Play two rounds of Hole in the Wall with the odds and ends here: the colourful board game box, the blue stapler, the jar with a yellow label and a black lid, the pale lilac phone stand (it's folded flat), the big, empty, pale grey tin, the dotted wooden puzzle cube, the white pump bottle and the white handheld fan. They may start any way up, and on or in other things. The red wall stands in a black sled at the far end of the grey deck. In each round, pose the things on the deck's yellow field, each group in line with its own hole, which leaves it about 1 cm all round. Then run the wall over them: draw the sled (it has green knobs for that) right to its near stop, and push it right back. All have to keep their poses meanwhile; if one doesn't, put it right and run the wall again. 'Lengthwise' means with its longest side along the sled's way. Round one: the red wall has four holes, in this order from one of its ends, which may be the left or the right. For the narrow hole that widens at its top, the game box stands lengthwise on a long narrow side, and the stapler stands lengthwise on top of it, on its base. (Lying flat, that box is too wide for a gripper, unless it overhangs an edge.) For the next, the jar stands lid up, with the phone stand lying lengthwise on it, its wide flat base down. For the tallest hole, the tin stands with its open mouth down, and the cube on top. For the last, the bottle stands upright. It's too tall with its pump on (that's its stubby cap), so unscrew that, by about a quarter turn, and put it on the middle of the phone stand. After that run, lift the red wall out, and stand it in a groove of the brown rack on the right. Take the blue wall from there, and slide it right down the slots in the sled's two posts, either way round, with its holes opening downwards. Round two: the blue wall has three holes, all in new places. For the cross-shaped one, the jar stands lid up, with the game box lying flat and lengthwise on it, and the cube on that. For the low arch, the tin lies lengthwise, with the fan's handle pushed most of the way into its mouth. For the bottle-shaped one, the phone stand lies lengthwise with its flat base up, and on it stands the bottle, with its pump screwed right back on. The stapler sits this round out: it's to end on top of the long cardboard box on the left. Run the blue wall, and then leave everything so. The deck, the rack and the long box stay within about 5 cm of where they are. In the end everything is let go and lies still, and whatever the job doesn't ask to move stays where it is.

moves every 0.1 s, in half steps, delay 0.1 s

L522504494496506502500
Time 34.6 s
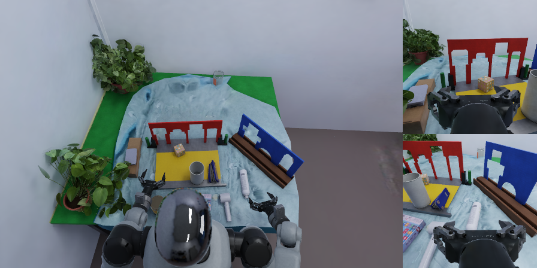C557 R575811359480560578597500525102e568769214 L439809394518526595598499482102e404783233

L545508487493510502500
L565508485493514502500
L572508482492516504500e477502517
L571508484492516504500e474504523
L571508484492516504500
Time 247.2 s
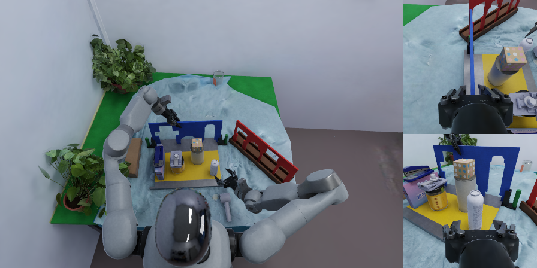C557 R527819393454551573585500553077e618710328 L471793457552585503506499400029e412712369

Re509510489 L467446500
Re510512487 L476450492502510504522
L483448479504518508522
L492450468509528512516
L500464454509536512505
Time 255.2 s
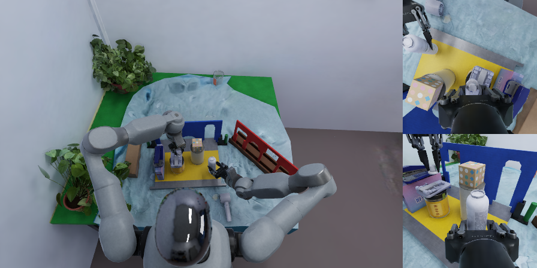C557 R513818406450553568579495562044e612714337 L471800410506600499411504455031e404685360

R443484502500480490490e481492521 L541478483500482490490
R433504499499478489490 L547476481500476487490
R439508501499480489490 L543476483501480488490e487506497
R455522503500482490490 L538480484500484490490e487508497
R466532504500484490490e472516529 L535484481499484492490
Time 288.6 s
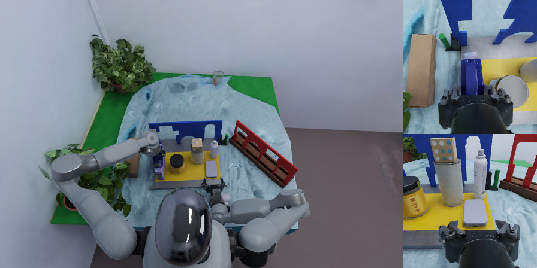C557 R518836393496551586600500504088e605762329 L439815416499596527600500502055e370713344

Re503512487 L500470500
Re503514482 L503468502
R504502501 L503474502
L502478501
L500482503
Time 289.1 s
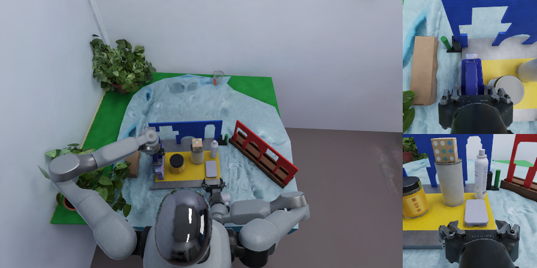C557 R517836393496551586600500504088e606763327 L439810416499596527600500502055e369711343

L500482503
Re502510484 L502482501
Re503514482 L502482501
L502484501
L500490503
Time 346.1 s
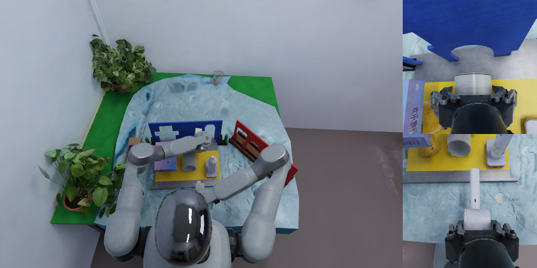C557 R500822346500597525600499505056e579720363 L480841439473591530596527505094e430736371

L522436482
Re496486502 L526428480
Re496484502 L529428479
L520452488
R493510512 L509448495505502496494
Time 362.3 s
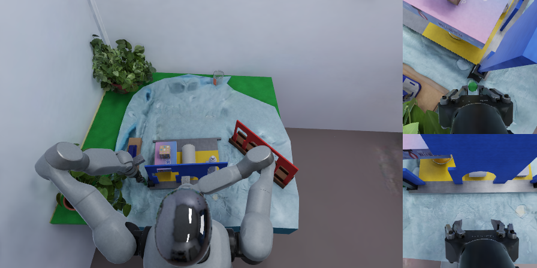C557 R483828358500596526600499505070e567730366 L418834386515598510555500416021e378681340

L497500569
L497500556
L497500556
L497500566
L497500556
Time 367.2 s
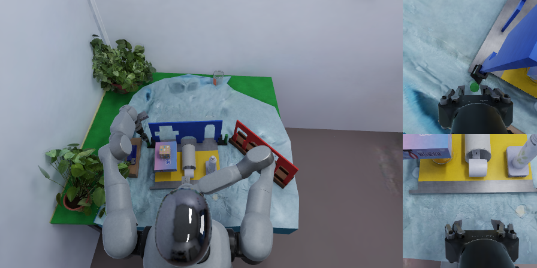C557 R483828358500596526600499505070e567730366 L414833455515598510555500416037e410717369

L501502496
hold
L498494496
L498486493
L493468492
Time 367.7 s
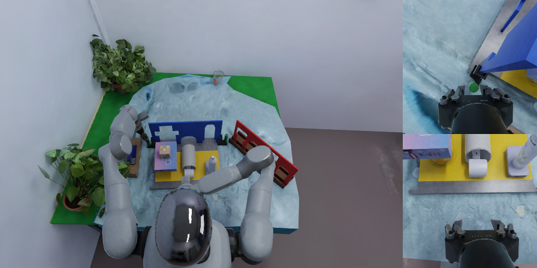C557 R483828358500596526600499505070e567730366 L414833455515598510555500416037e410716369

L489454491
L490454490
L493462489
L496484489
L498498493
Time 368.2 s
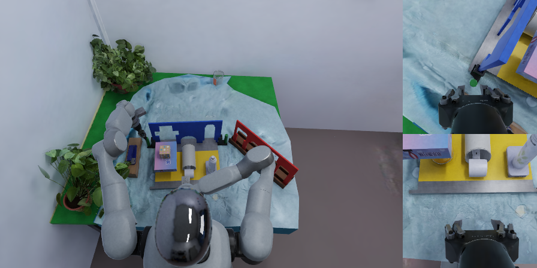C557 R483828358500596526600499505070e567730366 L413823455515598510555500416037e408708368

L499504492
L498504493
L498504493
L498502496
L497502498
L497502498
L498502496
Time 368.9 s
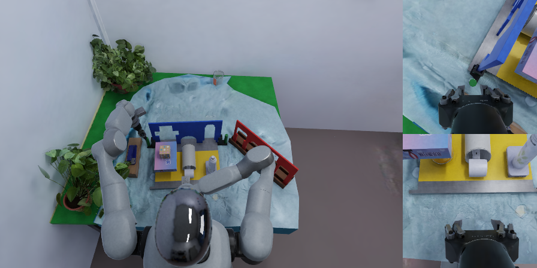C557 R483828358500596526600499505070e567730366 L413822454515598510555500416037e408707368

L498504493
L498504493
L498504496
L498504496
L498502496
L498504493
L499504494
L498502496
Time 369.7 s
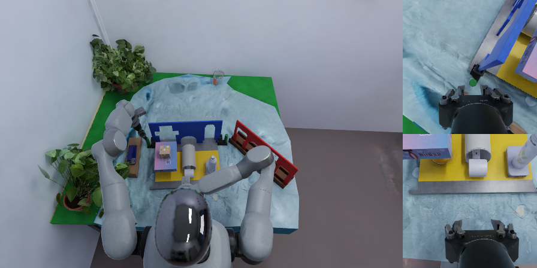C557 R483828358500596526600499505070e567730366 L413822454515598510555500416037e408707368

L498502496
L498502496
L498502496
L498502496
L498502496
L498502496
L498502496
L498502496
L498502496
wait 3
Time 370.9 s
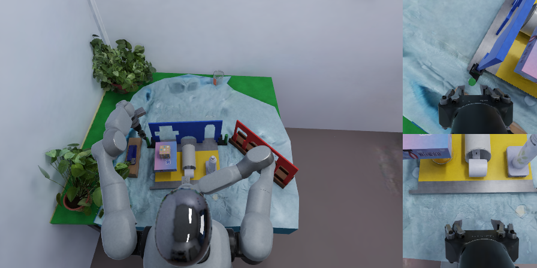C557 R483828358500596526600499505070e567730366 L413823453515598509555499416037e408707368

done
